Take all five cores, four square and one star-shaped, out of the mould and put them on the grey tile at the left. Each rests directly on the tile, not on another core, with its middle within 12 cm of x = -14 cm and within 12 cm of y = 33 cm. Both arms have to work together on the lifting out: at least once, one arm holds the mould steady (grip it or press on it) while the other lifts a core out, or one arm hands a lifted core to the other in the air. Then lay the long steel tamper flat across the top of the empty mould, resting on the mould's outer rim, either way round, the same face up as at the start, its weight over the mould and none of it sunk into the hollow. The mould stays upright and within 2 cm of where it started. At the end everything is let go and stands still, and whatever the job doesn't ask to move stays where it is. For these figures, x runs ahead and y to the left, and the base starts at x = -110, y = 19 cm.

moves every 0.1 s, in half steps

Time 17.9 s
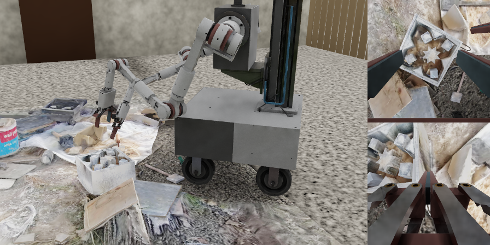C520 R399704757462582458457524587000e510607807 L397669712478597513550500587079e478631659 E500552

R492534520523514512500e535546503
R493522504520512517500e537546503
R497514490517510520500e542550505
R505508475513506521500e539544504
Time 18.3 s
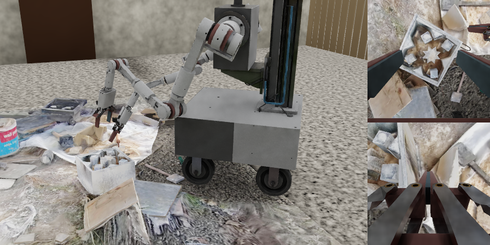C520 R397708757448581474464507593000e517616808 L397669712478597513550500587079e478631659 E500552

R509500461509504520500e539540502
R514494453504502520500e537536503
R517490448499500517500e533532504
R519492454499498515500e528526503
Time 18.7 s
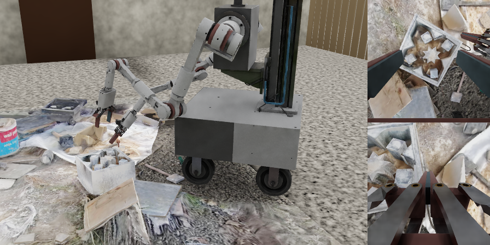C520 R399706747437574476465501594000e524623809 L397669712478597513550500587079e478631659 E500552

R517492463497498511500e521518501
R513496477e513510500
R504498492e504502499
hold
